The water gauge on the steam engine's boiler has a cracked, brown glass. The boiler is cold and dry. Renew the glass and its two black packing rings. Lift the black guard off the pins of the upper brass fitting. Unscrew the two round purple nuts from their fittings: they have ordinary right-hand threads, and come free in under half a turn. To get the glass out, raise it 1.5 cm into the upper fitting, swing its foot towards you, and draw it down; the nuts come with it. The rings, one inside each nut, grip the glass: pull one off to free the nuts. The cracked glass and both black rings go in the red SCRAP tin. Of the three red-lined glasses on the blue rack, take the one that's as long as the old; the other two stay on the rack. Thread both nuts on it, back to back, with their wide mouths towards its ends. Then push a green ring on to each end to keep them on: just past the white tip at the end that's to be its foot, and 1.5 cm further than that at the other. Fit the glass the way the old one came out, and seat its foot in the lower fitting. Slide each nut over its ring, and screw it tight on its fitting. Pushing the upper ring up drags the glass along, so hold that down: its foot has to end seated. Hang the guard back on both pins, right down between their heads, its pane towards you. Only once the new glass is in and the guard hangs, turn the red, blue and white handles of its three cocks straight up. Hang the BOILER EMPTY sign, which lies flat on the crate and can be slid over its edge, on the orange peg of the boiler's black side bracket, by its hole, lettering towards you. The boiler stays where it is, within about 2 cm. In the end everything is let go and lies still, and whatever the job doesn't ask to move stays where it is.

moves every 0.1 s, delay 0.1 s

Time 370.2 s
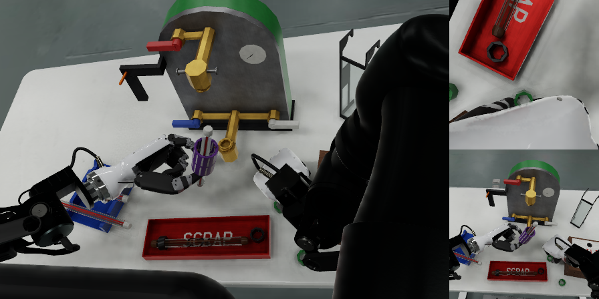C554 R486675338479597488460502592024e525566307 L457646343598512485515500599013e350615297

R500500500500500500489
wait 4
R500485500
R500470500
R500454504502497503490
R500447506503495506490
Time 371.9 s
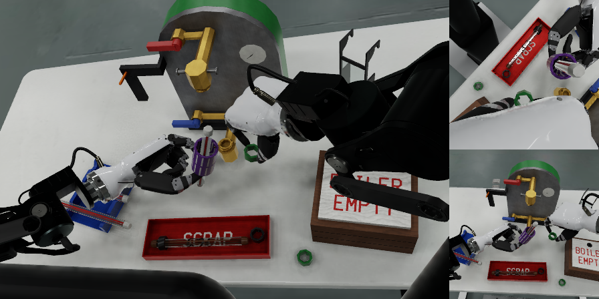C554 R480625339459590486442486580024e544539280 L457646343598512485515500599013e350615297

R489466508504496506490
R493485506503499503490
R494494503
R494495502501499501490
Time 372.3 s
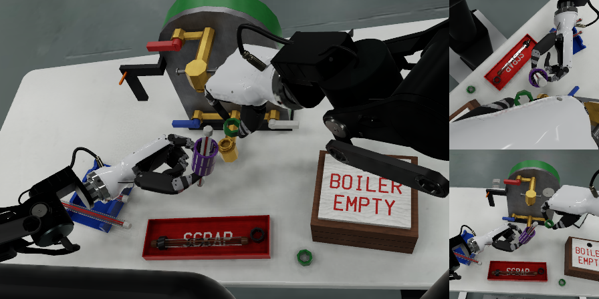C554 R476616341455588488440480577024e545538276 L457646343598512485515500599013e350615297

R495496502
R495496502501499501490
R495497502
R495497502500499501490
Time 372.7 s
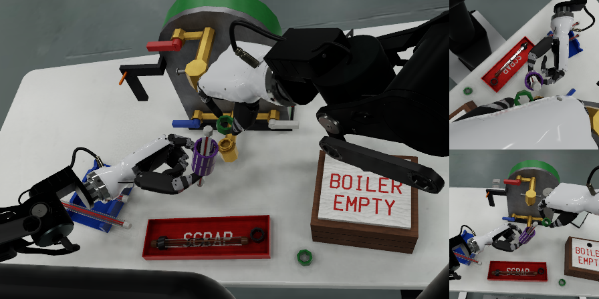C554 R474615341454588488439479576024e545537277 L457646343598512485515500599013e350615297

R496497502
R497498502501500501490
R497498501
R496498500500499501490
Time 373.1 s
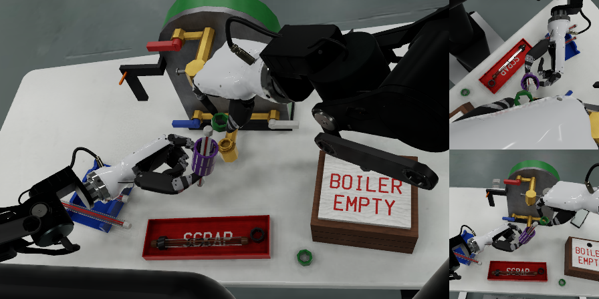C554 R473614342453587488439478576024e544537278 L457646343598512485515500599013e350615297

R496497501
R497498502
R497498501501499501490
R497498501e503503501
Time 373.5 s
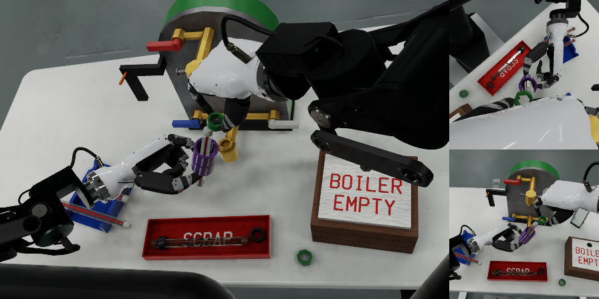C554 R471613342452587487438477575024e544537278 L457646343598512485515500599013e350615297

R497497502
R499498502
R498498502
R499498501
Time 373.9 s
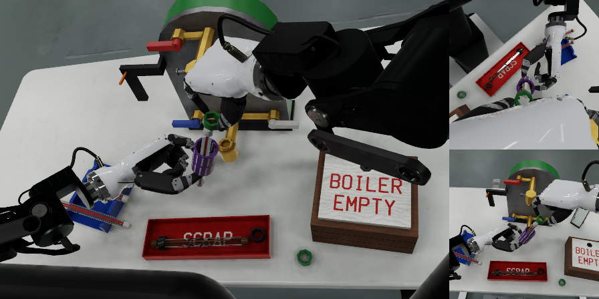C554 R470613342452587487438476575024e544538279 L457646343598512485515500599013e350615297

hold
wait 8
R499502501
R499503501500500501490
R498505500
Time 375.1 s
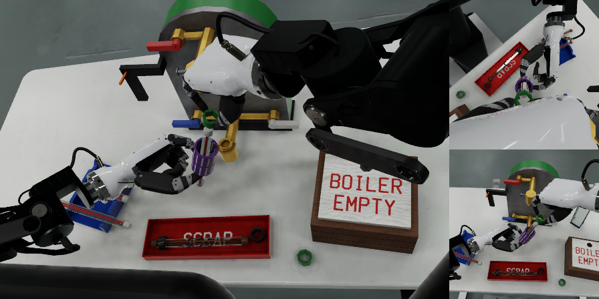C554 R470612342451586488438476575024e544538279 L457646343598512485515500599013e350615297

R498505499499499500490
R498505499
R499504499
R499505499
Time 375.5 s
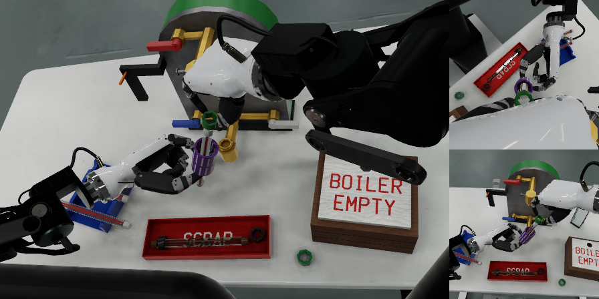C554 R469614342451586487438476575024e544539280 L457646343598512485515500599013e350615297

R498505500499499500490
R498506500
R498505500
R498505499499500501490
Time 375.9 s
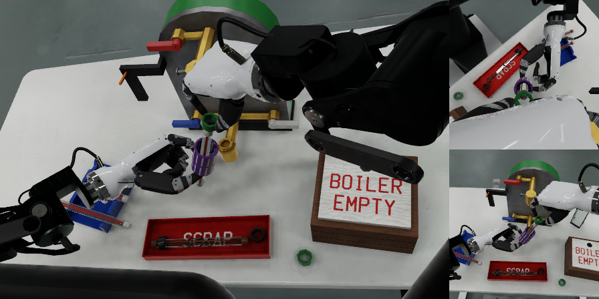C554 R469615343451586486438476574024e543539281 L457646343598512485515500599013e350615297

R499504499
R499505499
R498505499
R498506499
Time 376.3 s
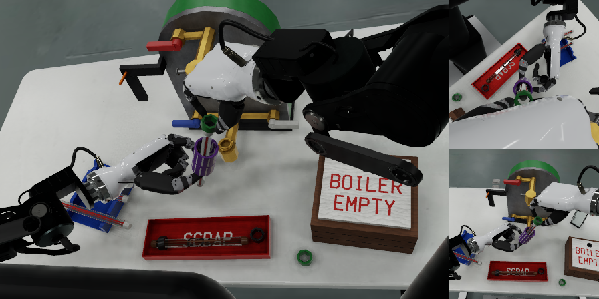C554 R469616343450585486438476575024e543540282 L457646343598512485515500599013e350615297

R498505499
R498505499
R498505499
R498506499
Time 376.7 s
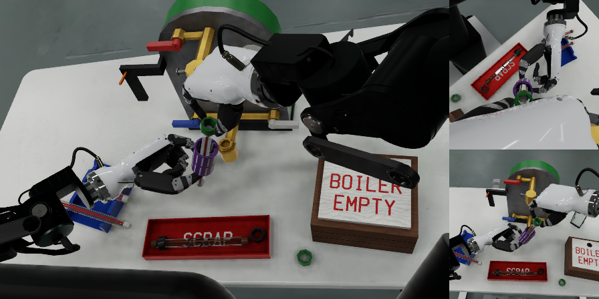C554 R468617343450585486438476575024e543540283 L457646343598512485515500599013e350615297

R498506499
R498506499
R498506498
R498506498 L501498499
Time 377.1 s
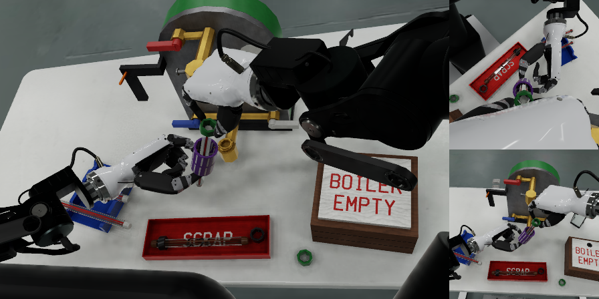C554 R467619343450585486438476575024e542541284 L457646344598512485515500599013e350615297

R498506498 L501498499
R498505499
R499506499
R499505499
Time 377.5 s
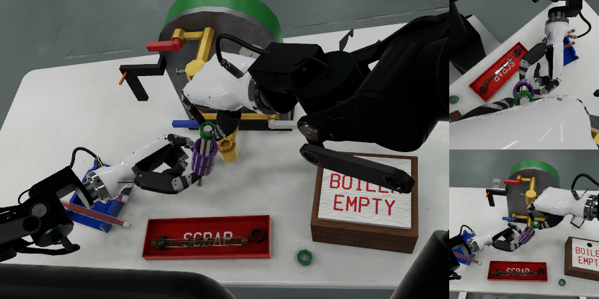C554 R467620343450585486438476575024e542541285 L457646343598512485515500599013e350615297

R499505500
R498505500
R498506500
R499506500
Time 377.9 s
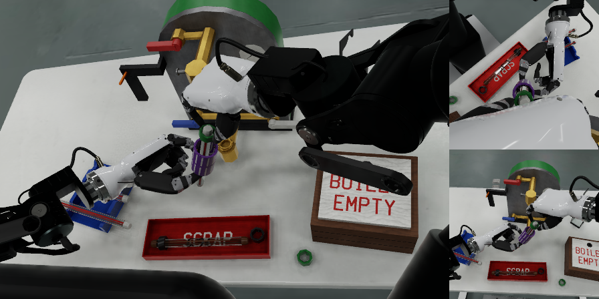C554 R466622343450585486438476575024e541542286 L457646343598512485515500599013e350615297

R499505499
R499505500
R499505500
R498505499
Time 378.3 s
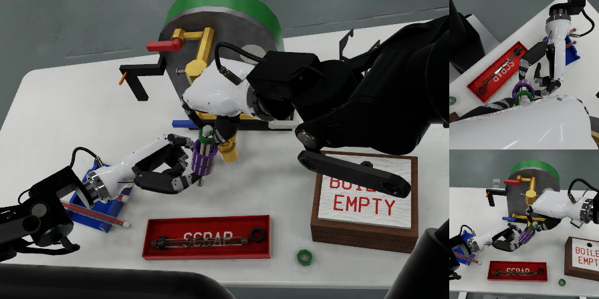C554 R466623343450585486438476575024e541543287 L457646343598512485515500599013e350615297

R498505499
R499506499
R499506499
R498505500
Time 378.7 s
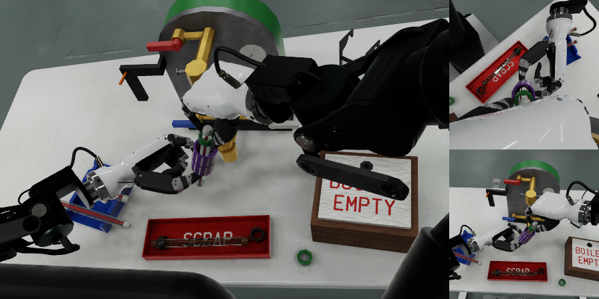C554 R465624343450585486438476575024e540543288 L457646343598512485515500599013e350615297

R498505500
R499505500
R499505500
R499504499
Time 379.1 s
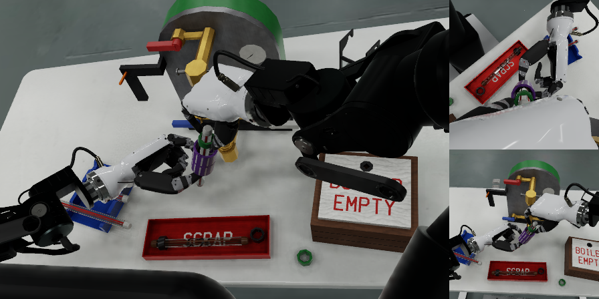C554 R465626343450585486438476575024e539544289 L457646343598512485515500599013e350615297

R499502499
R500502499
hold
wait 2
R500501500499500499521
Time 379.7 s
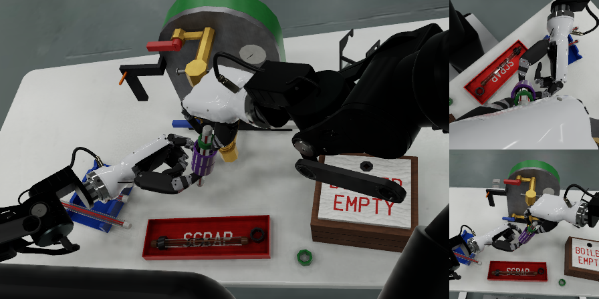C554 R465626343450585486438476575024e539544290 L457646343598512485515500599013e350615297

R500501500499500500521
R500500500500500500510
hold
hold
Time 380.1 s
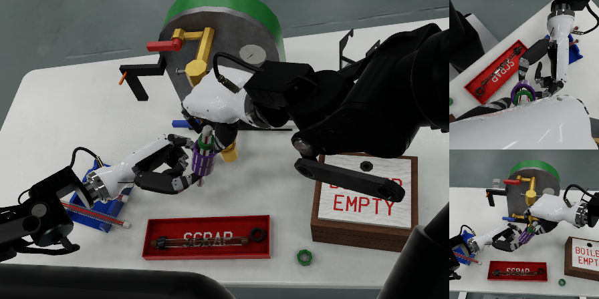C554 R465626343450585485438477575033e539544289 L457646343598512485516500599013e350615297

hold
R502494500
R504489499
R505485500
R505484501
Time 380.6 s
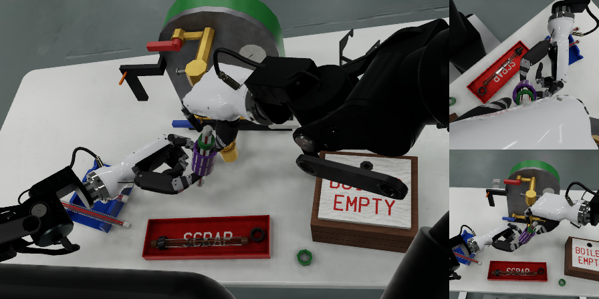C554 R466623343451586485438477575033e540542287 L457646343598512485516500599013e350615297

R505484501
R505483501
R505483500
R504486501
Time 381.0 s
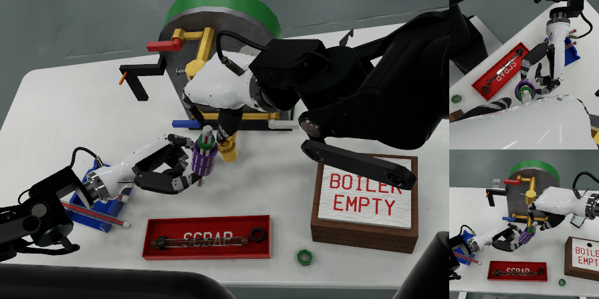C554 R468618342451586485438477575033e543540283 L457646343598512485516500599013e350615297

R507491499501498500500
R511494497501496499500
R515496498501496498500
R515495499501495498500
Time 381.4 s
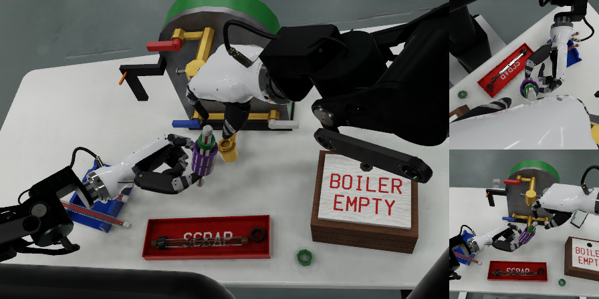C554 R472616341453587483433478571033e545540279 L457646343598512485515500599013e350615297

R515495498502495499500
R515495498502496499500
R514495498501496499500
R509496500
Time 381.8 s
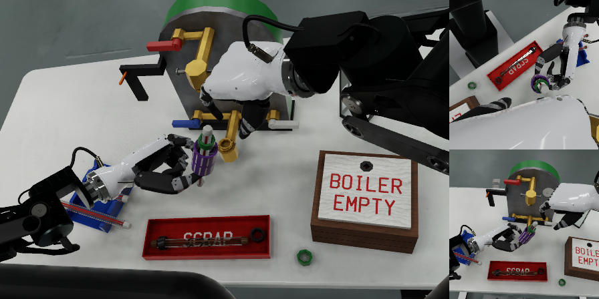C554 R477614339457588480427479565034e548540276 L457646343598512485515500599013e350615297

R509501499501498499500e508505496
R510505495501496498500
R512508494500496499500
R511507493501496499500
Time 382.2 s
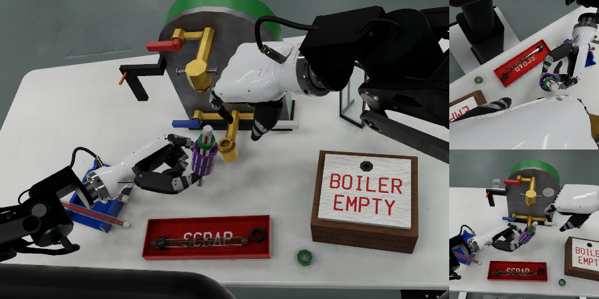C554 R481616337460589479423480561034e550541274 L457646343598512485515500599013e350615297

R511507493501496499500
R510507493501495499500
R510507494501496498500
R507504496
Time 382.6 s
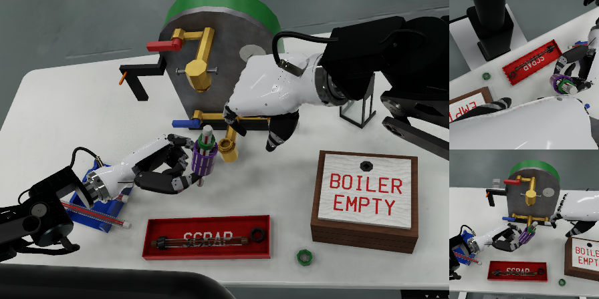C554 R485619334464591478419481555034e552543273 L457646343598512485515500599013e350615297

R505505496500497499496 L500497499500500499491
R505509494500495499500 L500495499500500497491
R506512493501495499500 L500493499500500496491
R506512492501495498500 L499494498499500497491
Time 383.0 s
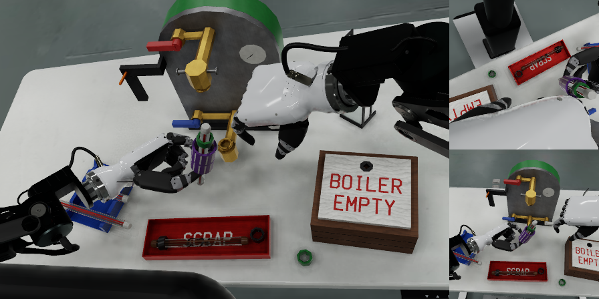C554 R487622332467592476415482550034e553544273 L457644343598509485515499599013e350615297

R506512492500496498500 L499494498499500497491
R505511493500496499500 L499493497499500496491
R505512493500495499500 L499494497499500496491
R504508495500497499500 L500496498
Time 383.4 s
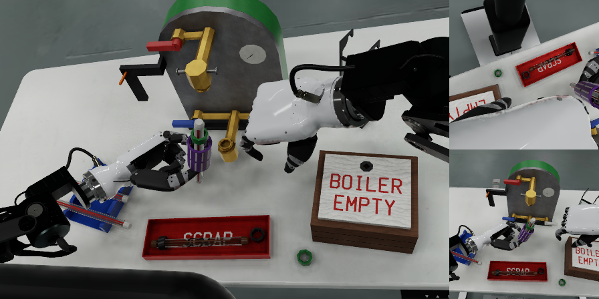C554 R489627329471592475411484543034e553545274 L457641343599504485515499599013e349615296

R503509495500497499500 L500496498499501498491
R503511494501496499500 L500494498499501497491
R503514493500495498500 L499493498500500496491
R503514493500495498500 L500493497500500496491
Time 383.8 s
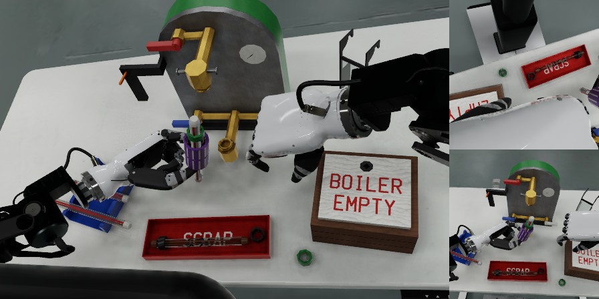C554 R491631326475593474409486538034e554546275 L457639342599500485515499599013e348616295

R503514493501495498500e502507503 L500494498499500496491
R503513493501495498500 L499494498499500496491
R503513493500496499500 L499494498499500497491
R502509495 L500496498
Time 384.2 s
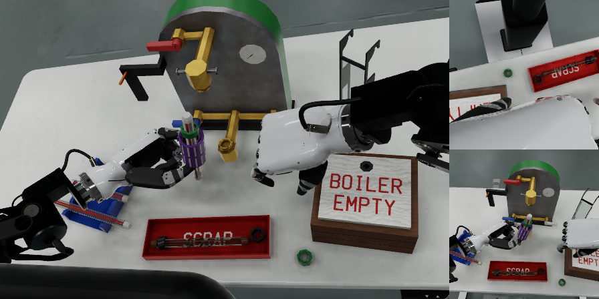C554 R492636324479594474406488531034e554548276 L456637342599495485515499599013e348616294

R502510495500497499500 L500495498500500497491
R502512494501495498500 L499494498500500496491
R502514494500495498500 L499494498499500496491
R501514494500495498500 L500494498499500497491
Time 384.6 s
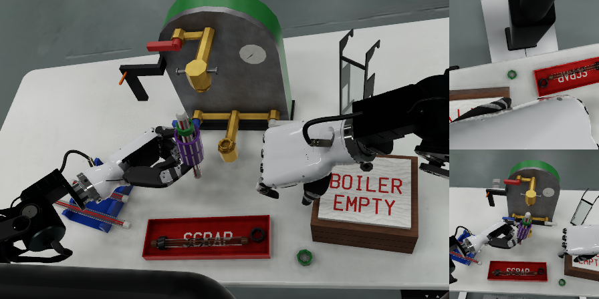C554 R493640321483595474404490525034e554550278 L456635342598491485515499599013e348616293

R501515494500495498500e503511504 L500493497499501497491
R501514494500495499500e504512503 L499493498499501496491
R504516492500496499500 L499494498500500496491
R502511495 L499496498
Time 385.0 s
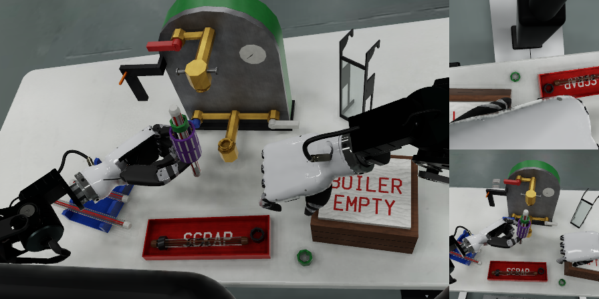C554 R493646319488596474402492518034e554553280 L456632341598486485515499599013e347616292

R500510496500497499500 L500496498499500498491
R501512495500495498500 L500494498499500496491
R501514494500495498500 L500493498499500496491
R500515495500495498500e503512504 L500494498499500496491
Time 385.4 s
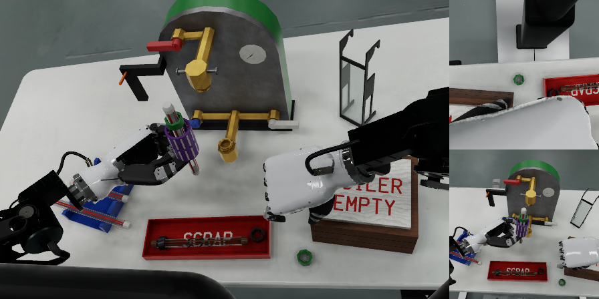C554 R494650317491596474401494512034e554556282 L456630341597482485515499599013e347617292

R500515495500495498500e504514503 L500493498500500496491
R502517493500496498500 L500494497499500496491
R501515493500496499500 L500493497499501496491
R499510495500497500500 L500495498
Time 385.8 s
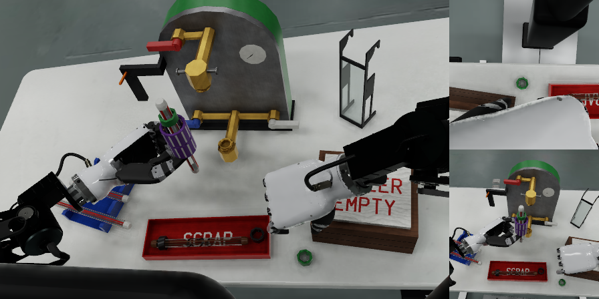C554 R494656315496597474400497505034e554559284 L456627340596477485515499599013e347617291

R500511497500497499500 L500495499500500498491
R500513497500496498500 L499494498499500497491
R500515497500495498500 L499493498499500496491
R499515497500494498500e500514505 L500493498500500496491
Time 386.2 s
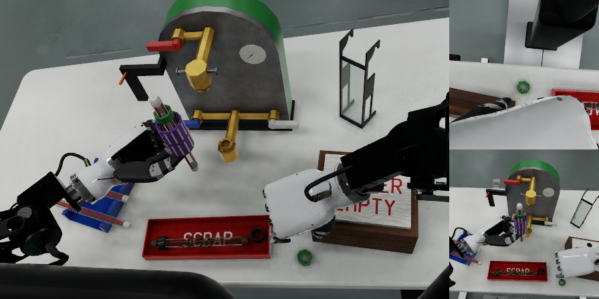C554 R494661314500597475400499499034e553562286 L455625340595473485515499599013e347618290

R499516496501495498500e501514504 L500493497499500496491
R501517494500496498500 L500493497499500496491
R500516495500495499500 L500493497500501496491
R499511498500496499500 L500495498
